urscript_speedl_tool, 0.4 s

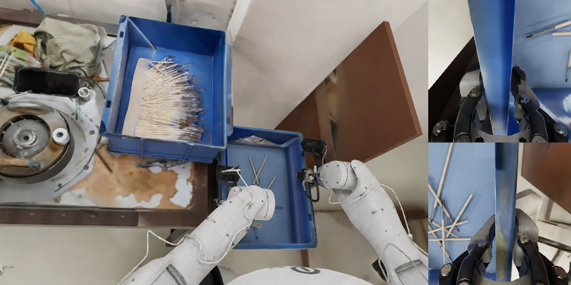R 546 949 313, -5 96 28, 100 5 2, 13. L 259 949 183, -2 99 12, 100 2 -2, 19. Camera 850, 22 89 39, 97 -24 0

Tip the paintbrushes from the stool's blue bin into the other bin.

speedl(in_tool([0.106, 0.026, -0.192, -0.15, 0.22, -0.03]), a=5) # right
rq_move(255) # right
speedl(in_tool([0.074, 0.031, -0.136, -0.15, 0.23, -0.01]), a=5) # left
rq_move(255) # left
